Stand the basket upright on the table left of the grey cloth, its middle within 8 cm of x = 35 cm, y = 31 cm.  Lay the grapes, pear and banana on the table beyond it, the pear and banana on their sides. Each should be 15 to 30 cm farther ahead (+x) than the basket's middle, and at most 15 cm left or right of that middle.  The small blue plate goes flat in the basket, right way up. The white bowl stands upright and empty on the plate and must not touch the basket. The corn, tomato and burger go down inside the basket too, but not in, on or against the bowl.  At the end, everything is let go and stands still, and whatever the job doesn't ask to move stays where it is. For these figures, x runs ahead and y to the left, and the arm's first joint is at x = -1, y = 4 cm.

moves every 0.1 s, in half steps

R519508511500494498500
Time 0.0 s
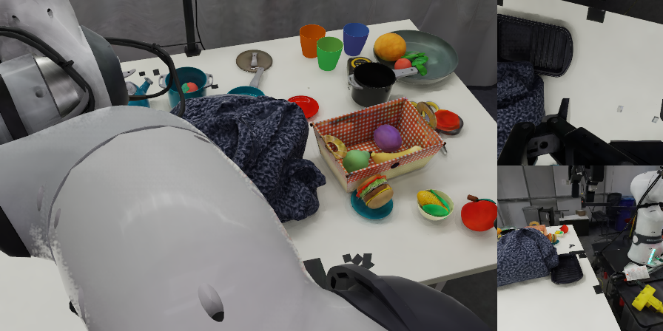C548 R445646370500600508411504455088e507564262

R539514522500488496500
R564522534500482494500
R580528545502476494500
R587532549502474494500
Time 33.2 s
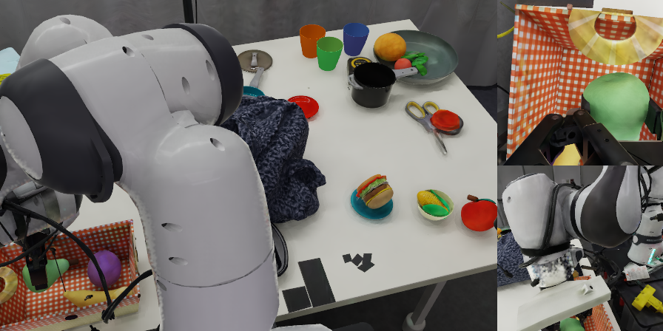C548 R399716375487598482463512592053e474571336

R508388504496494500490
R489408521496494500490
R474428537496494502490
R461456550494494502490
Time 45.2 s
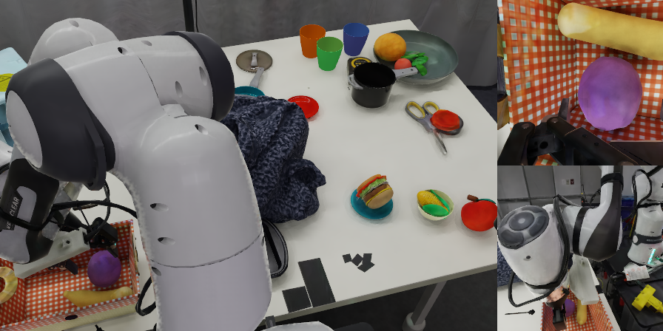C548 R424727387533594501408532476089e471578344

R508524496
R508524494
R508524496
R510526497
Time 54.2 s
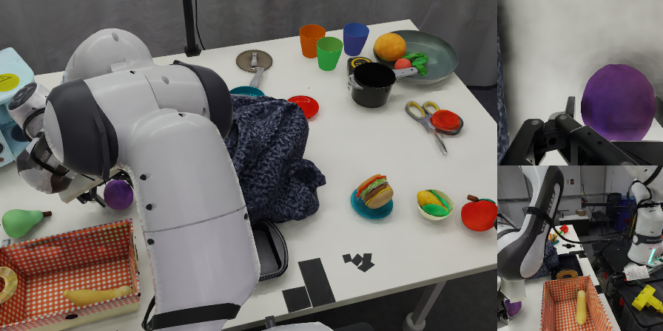C548 R425733436533594507414533462078e469599361

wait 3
R490480499
R482460497
R476434495
R476418493
R487418473500500498495
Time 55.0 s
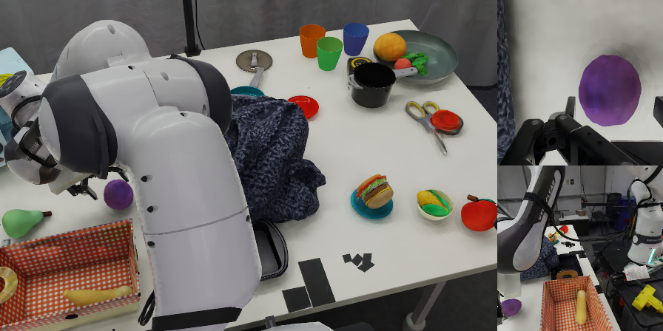C548 R421725436532595508413532462078e469595359

R501424454500500498495
R512440431498500496489
R519450415498500496493
R521456409498494502488
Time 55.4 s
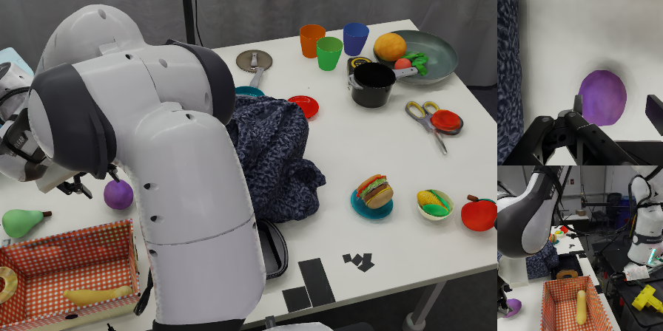C548 R421716427532594507414532460065e471587353

R521458407498488506493
R517460415497476514491
R516464421495464520500
R516468423493460522494
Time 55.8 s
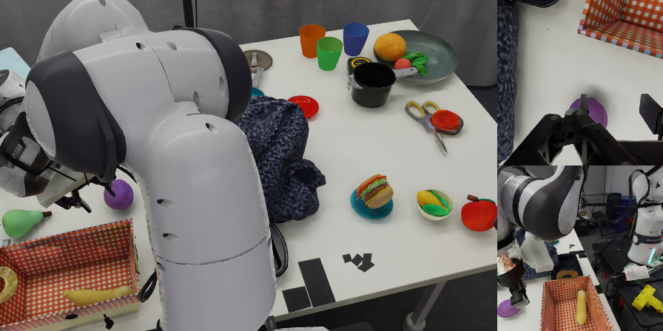C548 R423711414526596507418526448055e476577345

R516472421493458522500
R512478433489456521500
R507482446487454521500
R502484458485454521500
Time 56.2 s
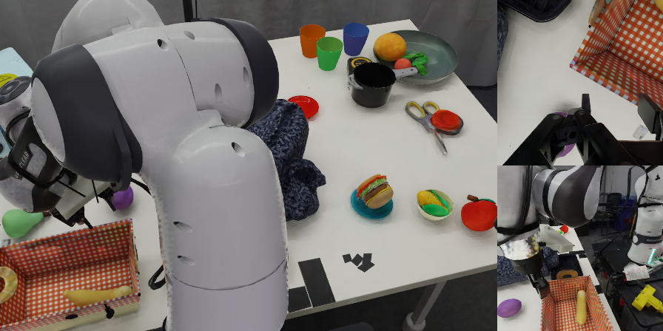C548 R425709403516599503430514430052e482570337

R500484466483452519500
R496486468483452519500
R494484468483452521500
R492484465483452521500
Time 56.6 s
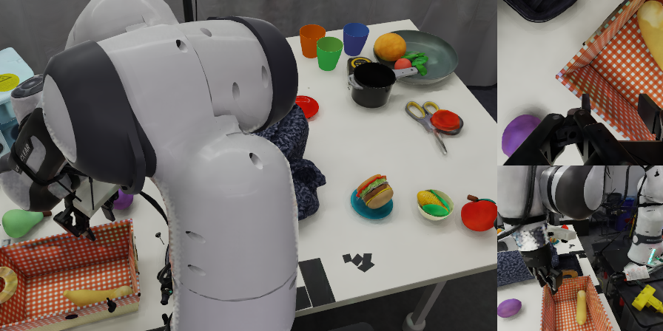C548 R427708395508599493449498414052e486567335

R494484466483452521500
R494484464483452519500
R494484462483452519500
R495484476489466513500
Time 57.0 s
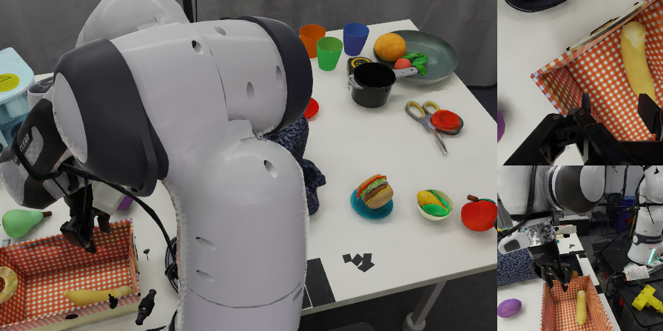C548 R427708388502599484471485406052e488566333

R495482480489470511500
R495482484491472510500
R493480484491472510500
R493482490493478510500
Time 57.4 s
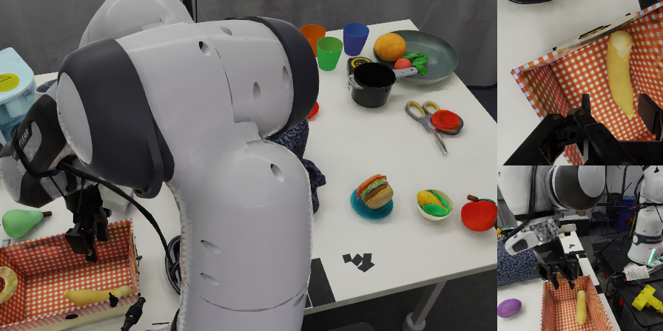C548 R428707383500597478485478404052e489565332

R494482492494480508500
R494482496494482508500
R494482498496484508500
R492482502498486506500e497496490
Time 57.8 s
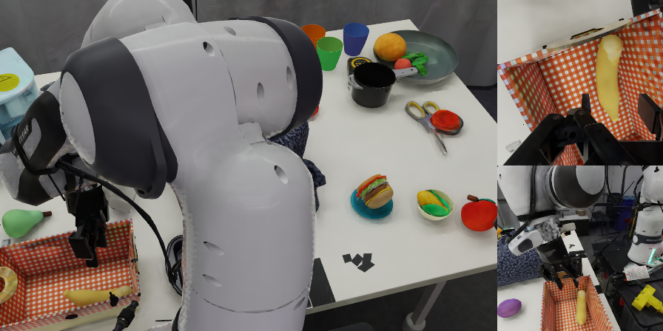C548 R428707379499596473495473404052e490565332

R492482502498488506500
R490482505500490504500
R489482509500494504500
R489484513
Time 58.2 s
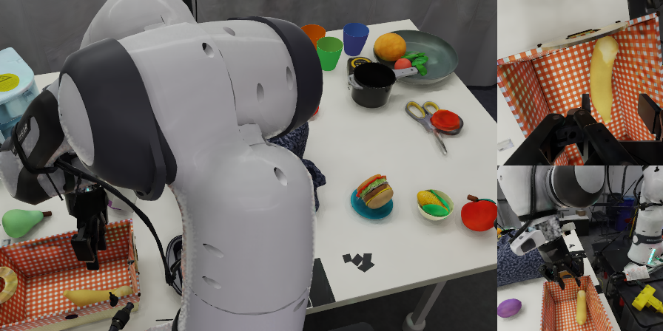C548 R428707378499596471499471404052e490565331

R489484513
R489484515
R489484515
R489486515
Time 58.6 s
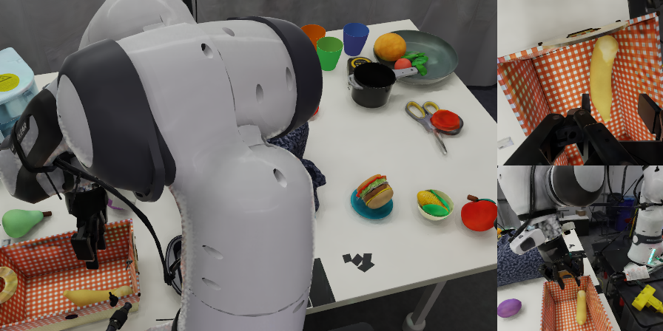C548 R428706378498596472500472404052e490565331

R489488513
R491492510
R492496504
R494500500
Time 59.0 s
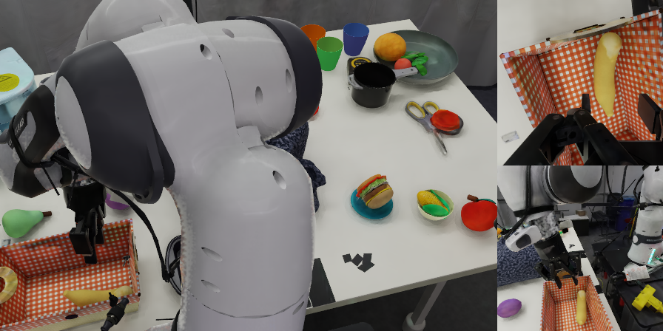C548 R427705380498596472500472404052e490565330

R496502498
R498504498
hold
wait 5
R498524494
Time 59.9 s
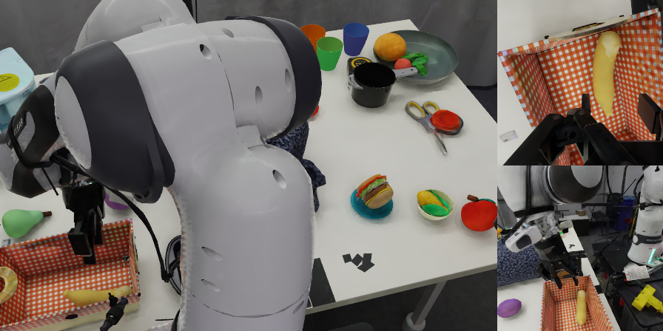C548 R427705380498596472500472404052e490565331

R499544488
R499566484
R501582482
R501588482
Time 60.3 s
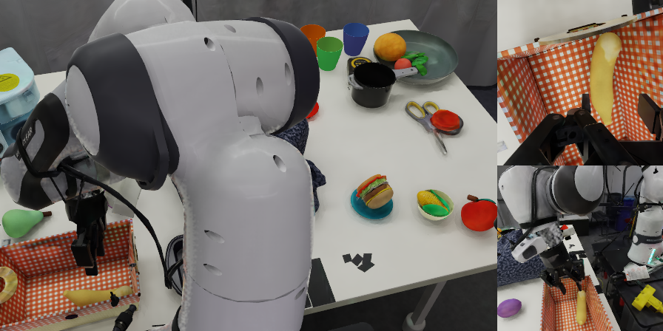C548 R427712377498595470501470405052e490568336

R499588484
R497582486506502498500
R495574488506502498500
R494558492506502500500
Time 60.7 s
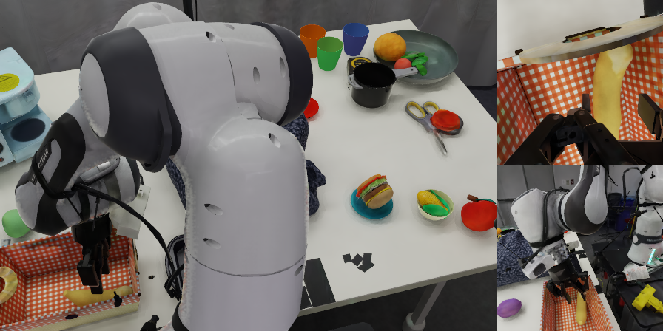C548 R427723373499595469501469405052e489573344

R494548494506502500500
R496540496508502500500
R496536498508502498500
R496530498508502498500
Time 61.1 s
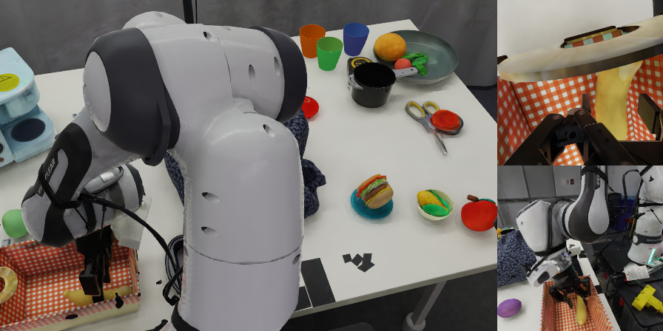C548 R427729372499595469501469405052e489576347

R496524498508502500500
R496522500508502500500
R498522500508502500500
R498524500506502500500
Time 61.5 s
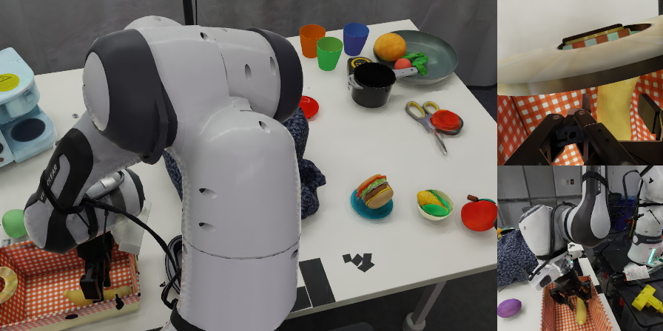C548 R427731372499595469501469405052e488577349

R498522498506502500500
R496518500506502500500
R496512502508502500500
R496508504508502500500
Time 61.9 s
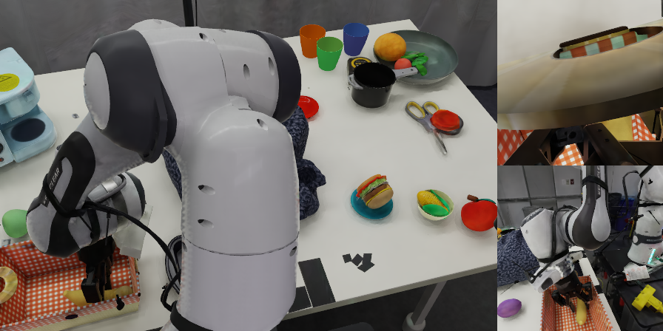C548 R427733371498595469501469405052e488578350

R496506504508502500500
R498506504508502498460
R498506504506502498460
R498504500506502500460
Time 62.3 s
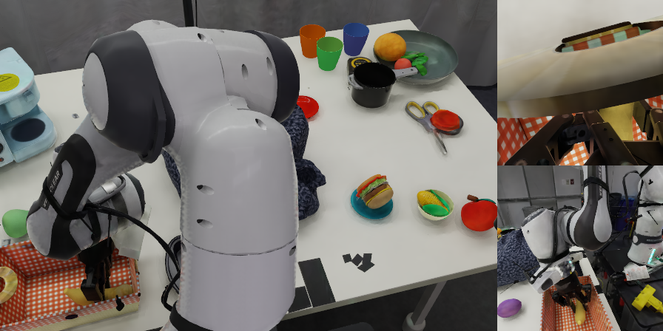C548 R427734371499596471501471404034e487578350

R500502500504502500461
R502502500502500500471
R502500500500500500475
R502500500500500500475
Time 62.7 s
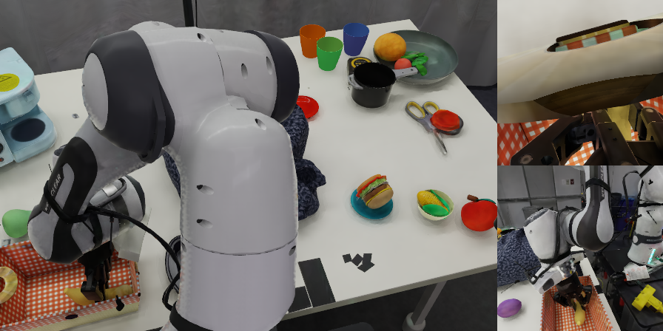C548 R427734371498596472501472404026e487578350

R502498500500500500475
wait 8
R502480506
R501462512
R503442516
R503426516
R505418514
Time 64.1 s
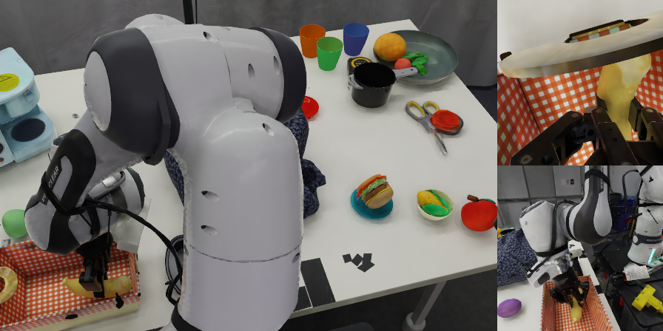C548 R426728374497596474499474404026e489575347

R505416512
R505414510
R504414506496496500490
R502404506496496500490
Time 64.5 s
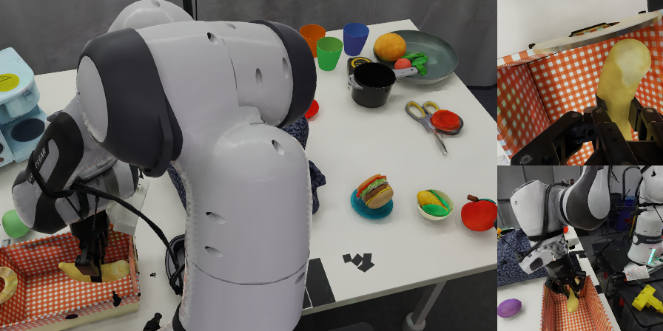C548 R427718377498597474498474403026e490570339

R500394504496496500490
R489402521504492500490
R478414539512490503490
R467444556520488503490
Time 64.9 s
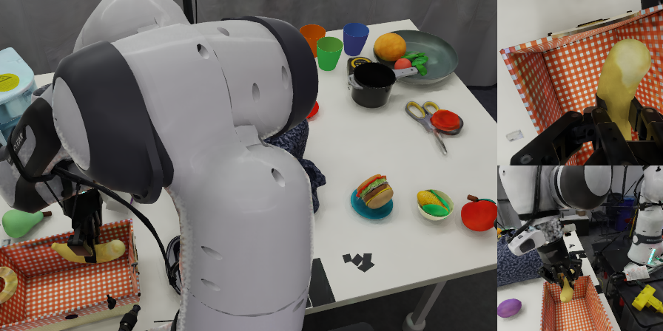C548 R426706381499598479499479402026e489565330

R460468566524486503490
R454490576526486503490
R447504581528488504490
R441516583528490506490
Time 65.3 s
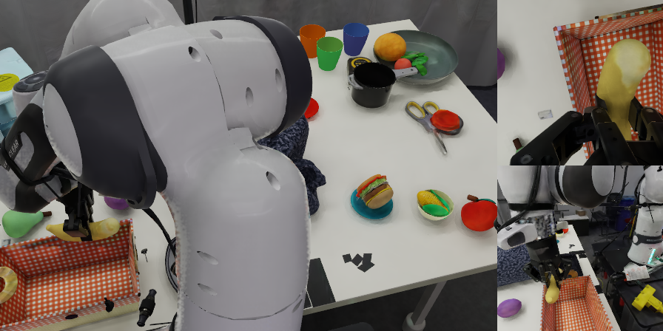C548 R422703392500600495507495400026e488565330

R437524585528490506490
R437528587528492506490
R435532586528492506490
R435534588526492507490
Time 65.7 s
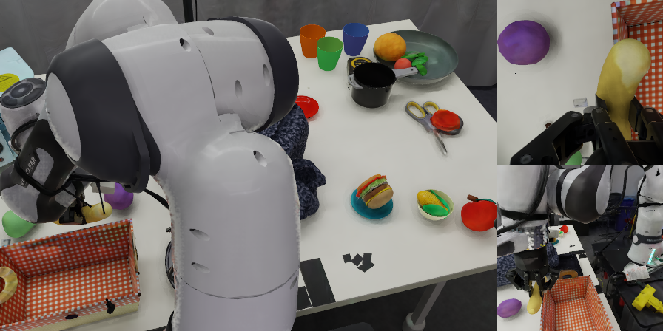C548 R415706404498599511512512401026e485568336

R437536589526492507490
R439538589526494507490
R441540591528494508490
R441544589528494508490
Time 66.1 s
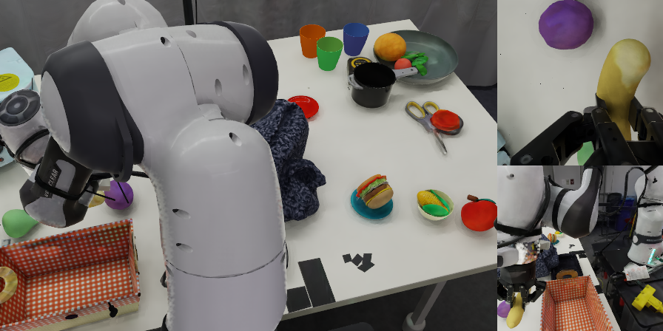C548 R409710415494596526516527405026e481574343

R441546589528492508490
R441548589528492508490
R443548591528492506490
R443550593530492506490
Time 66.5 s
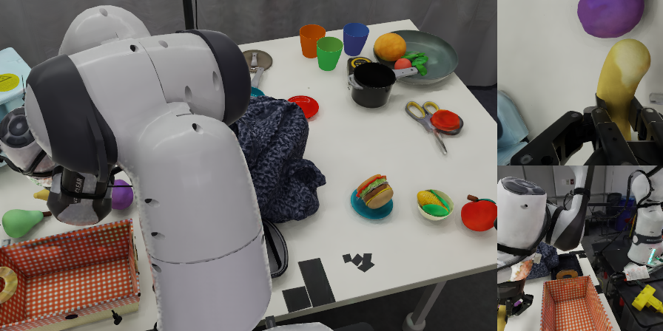C548 R403715426489591540519541411026e473580348

R441550595532492506490e408578529
R447560583526494505490e412582529
R454564570520496503490
R461560552512498503490
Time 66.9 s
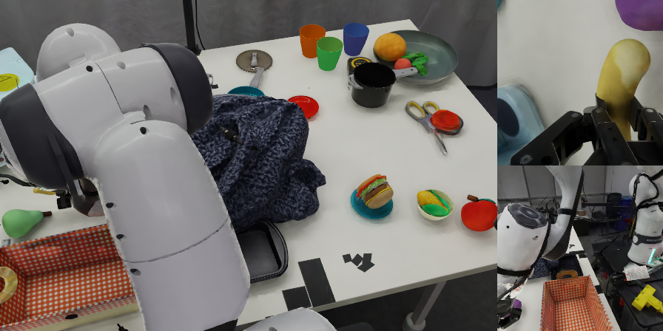C548 R398721436486585550520552417026e464588351

R470556538508498502490
R478552529
R485546521
R487542517
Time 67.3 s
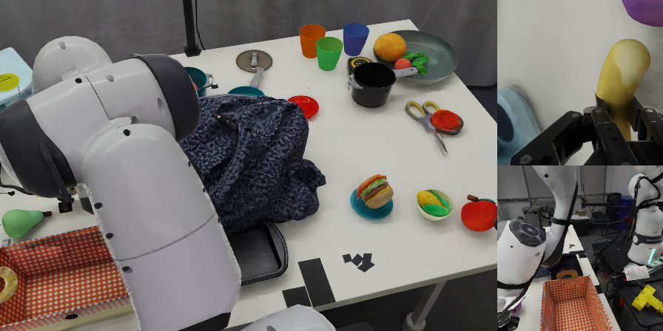C548 R396727438485584552520554418026e460594353

R485534515
R485530515
R487530513
R487532513
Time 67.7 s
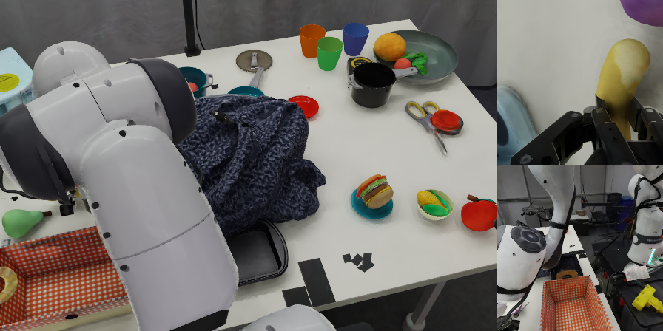C548 R396730438485584552520554418026e459596354

R489532511
R489526511
R487520511
R487516511
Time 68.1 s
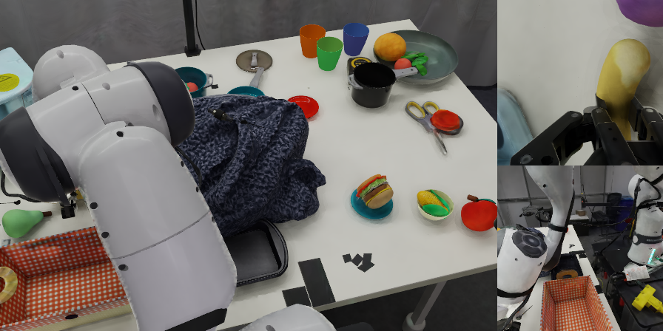C548 R396732438485584552520554418026e458598355

R489512511
R489512511502500500516
R489512511502500500516
R492512508502500500516
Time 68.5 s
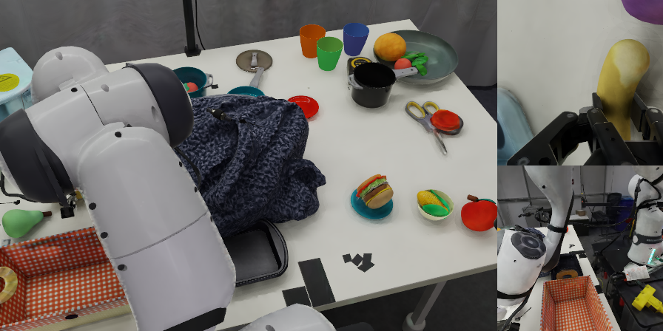C548 R395732439485584552520554418037e458599355

R494510506500500500509
R496506504
hold
hold
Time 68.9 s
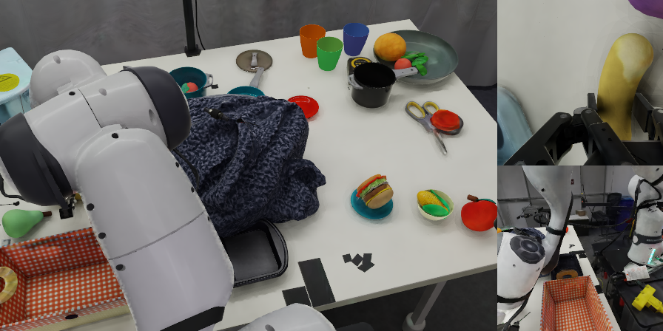C548 R394733440485584553520555419042e457600355

hold
R504500498
R504500498
R504500498
R504500498
R502500496
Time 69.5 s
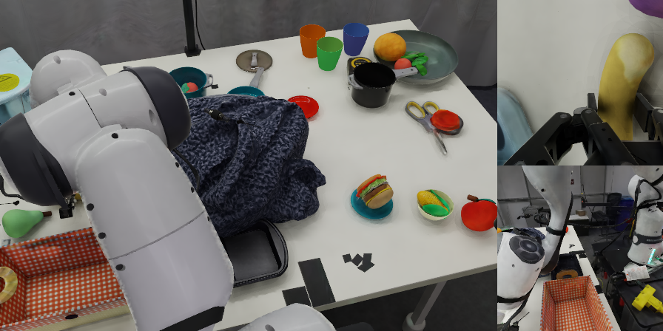C548 R394733440485584552519555418042e457600355

R502500496
R502500496
R504500496
R504500496
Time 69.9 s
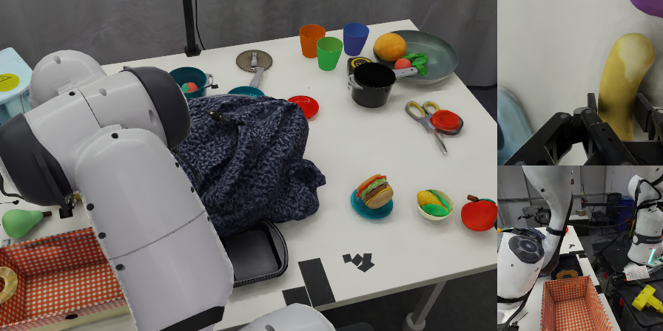C548 R394733440485584552520554418042e457600355

R504500496
R504500496
R504500496
R504500496
R504500496
R504500496
R504500496
R504500496
R507482484
R509464474
R520444467
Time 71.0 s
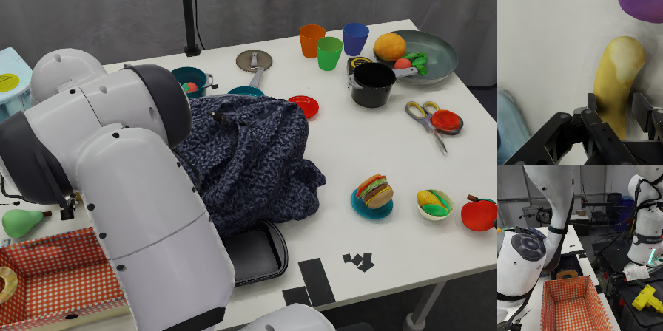C548 R396733438485585551520553418041e458598354

R526424467
R544416474502506500500
R561416483500512500500
R579424492498516500508
